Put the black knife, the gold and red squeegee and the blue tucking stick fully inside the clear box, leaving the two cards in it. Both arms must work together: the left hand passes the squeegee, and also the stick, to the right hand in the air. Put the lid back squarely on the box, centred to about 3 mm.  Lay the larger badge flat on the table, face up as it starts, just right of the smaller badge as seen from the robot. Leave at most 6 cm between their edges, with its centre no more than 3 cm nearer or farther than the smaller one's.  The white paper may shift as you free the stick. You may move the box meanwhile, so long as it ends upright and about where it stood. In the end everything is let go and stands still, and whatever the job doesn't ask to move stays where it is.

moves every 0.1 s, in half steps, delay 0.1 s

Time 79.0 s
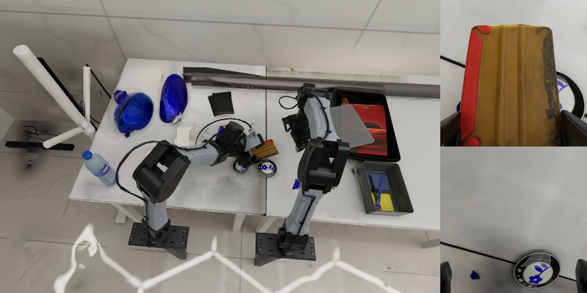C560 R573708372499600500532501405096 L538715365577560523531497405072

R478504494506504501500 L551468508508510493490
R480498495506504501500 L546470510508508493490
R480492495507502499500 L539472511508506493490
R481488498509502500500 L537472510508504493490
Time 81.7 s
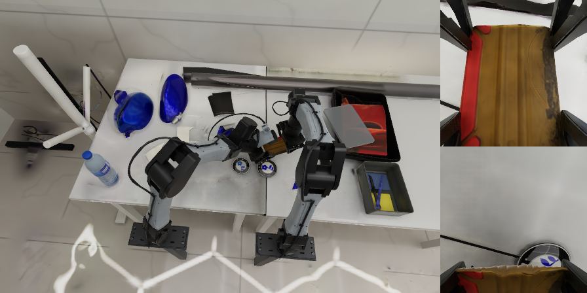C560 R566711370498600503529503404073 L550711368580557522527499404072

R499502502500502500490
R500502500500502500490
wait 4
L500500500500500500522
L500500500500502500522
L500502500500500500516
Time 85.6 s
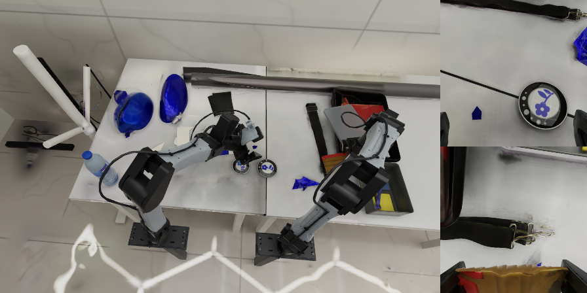C560 R622704346505600507511506401072 L534700364580556523527500404093

R572494472500506496490 L471490482
R572496472500504496490 L470492479
R588494468503506495490 L465492480
R572494472502506496490 L469492481
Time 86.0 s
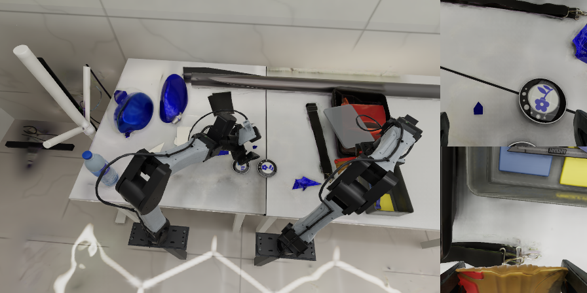C560 R633704342507600507507507400072 L532700363580556523527500404093

R572494469502506496490 L472492480
R572494472502504496490 L472494480
R585494469502506496490 L468494479
R567496474 L471494482
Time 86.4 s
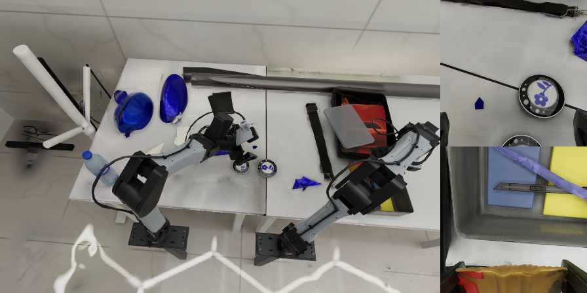C560 R645703338509599508504507400072 L530699363580556523527500404093

R567498469501506498490 L471492482
R567496469501504498490 L470494479
R581494467503506497490 L466494478
R564496470503506499490 L471494478
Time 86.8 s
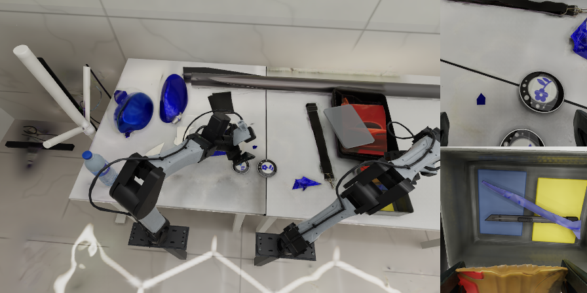C560 R656703334511599508501508400072 L528699362580556523527500404093

R556518469501506503490 L468492479497502501500
R552538473499504506490 L464494477
R541534482499502506490 L468496479
R527554488498502508490 L468496479
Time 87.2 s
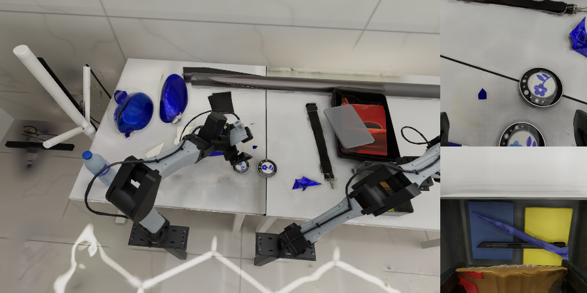C560 R665706330511599507498507400072 L525697362580556523528500404093

R510560492498502510490 L471498478
R508564497498502510490 L467498476
R508556497498502508490 L473498477
R510556498498502508490 L475496478
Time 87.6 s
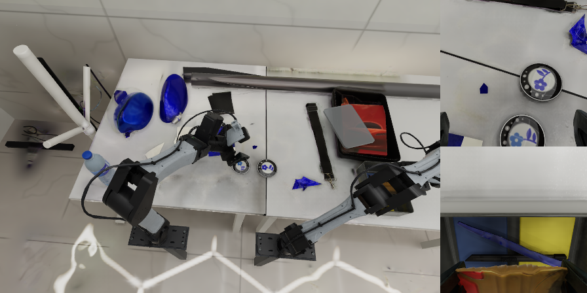C560 R666714328506600505498505400072 L522697361579556523528500404093

R510548498499502506490 L477498478
R510544498 L476500480
R508542497499502506490 L476500480
R505538498 L479498479
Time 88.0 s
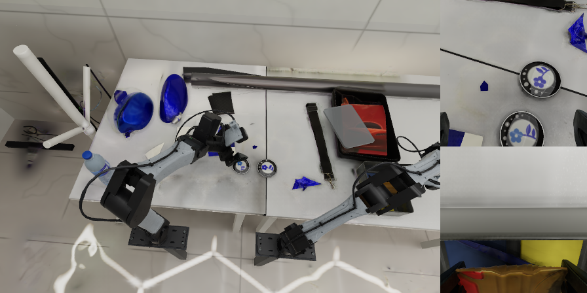C560 R667720329504600503498503400072 L521697361579556523528500404093

R508534497 L481498480
R510530498501502503490 L481498480
R508528497 L481498480
R506532496500502504490 L481500480
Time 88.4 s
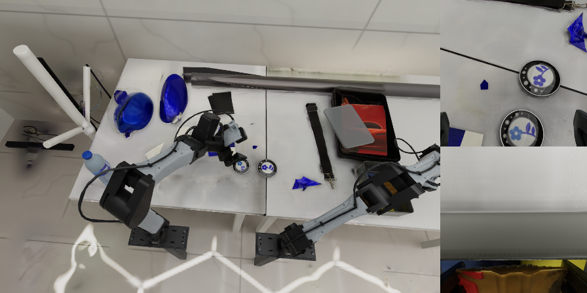C560 R667723329502600503498503400072 L520696360579556523528500404093

R504528495 L482498481
R504524495 L484500482
R504518495 L484500482
R504514495 L484500482
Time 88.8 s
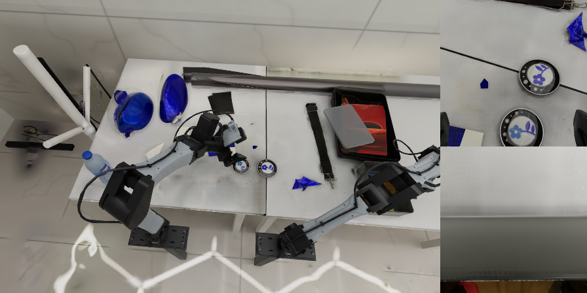C560 R667726329501600502498502400072 L520696360579556523528500404093

R504514495 L487498485
R504514495 L493498490
R504512495 L498502495
R504506495 L499504497
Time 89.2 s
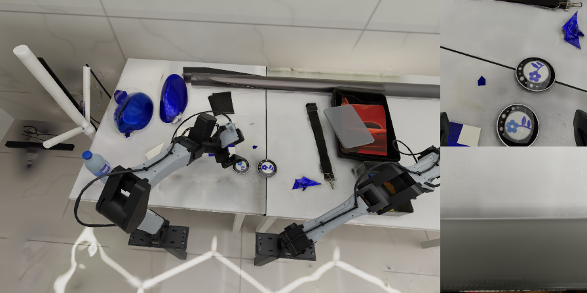C560 R667727329501600502497502400072 L518696358580556522527500404093

R503500497
R504496500
R501496503
R501496503
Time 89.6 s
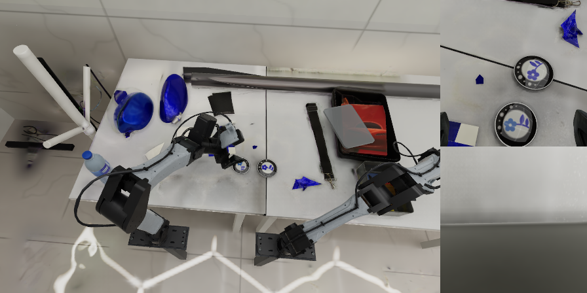C560 R667728328500600502497502400072 L518696358580556521526499404093

R501496503
R501496503
R501496503
R501496503
R501496503
R502496501
R502496501500500500516
R500498500500500500516
R498500499499500502513
R495504497
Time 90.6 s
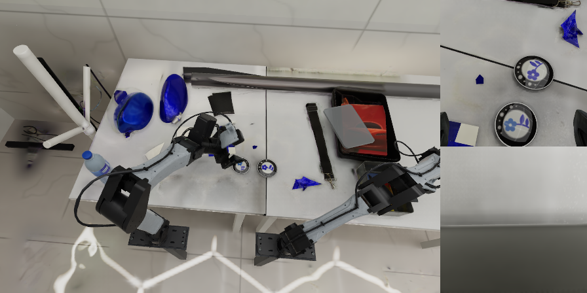C560 R668727328501600503497503400087 L518696358580556521526499404093

R495504497
R496504498
R498458499503500495500
R498410499506500487500
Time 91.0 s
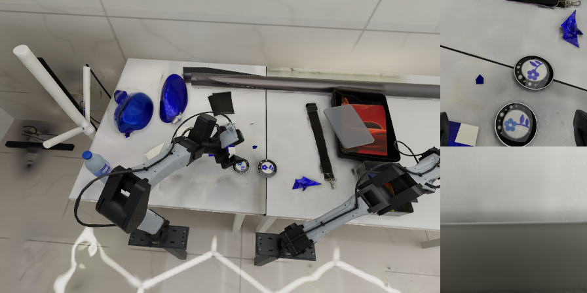C560 R668727328500600502497502400088 L518696358580556521526499404093

R494376504508498482500
R493346510510496474500
R480360519503484469500
R466394526495470469500
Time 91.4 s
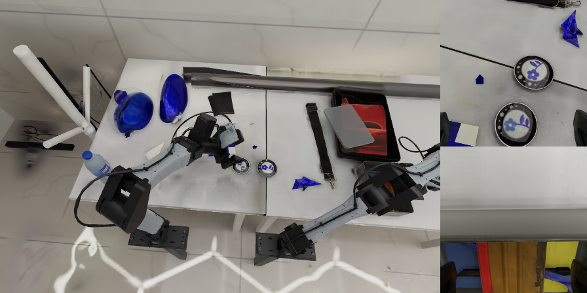C560 R667716328505600505497505400088 L518696358580556521526499404093

R448440536486460474495
R447470537479454475495
R455480535478454472494
R466474531478456466500
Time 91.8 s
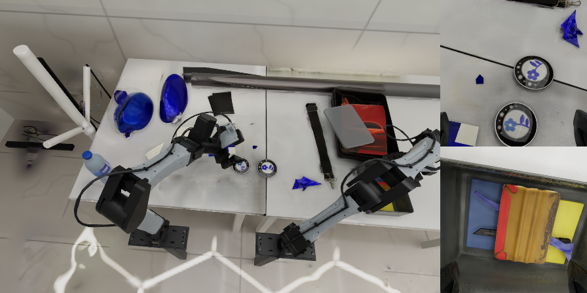C560 R657709334511599500517499401083 L518696358580556521526499404093

R471464530483456461500
R474458532486456458500
R476458533487456457495
R477460536487456457495
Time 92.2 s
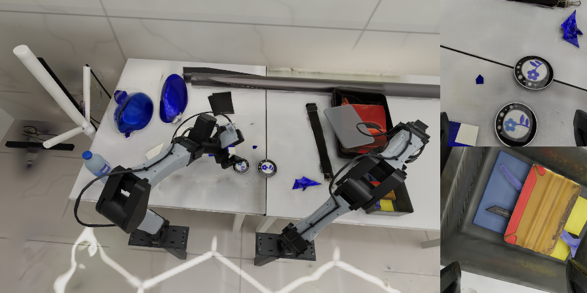C560 R648709339522597495539486409080 L518696358580556521526499404093

R475462535487456457494
R474462537489456457500
R474460537490458456500
R476458537492458455500
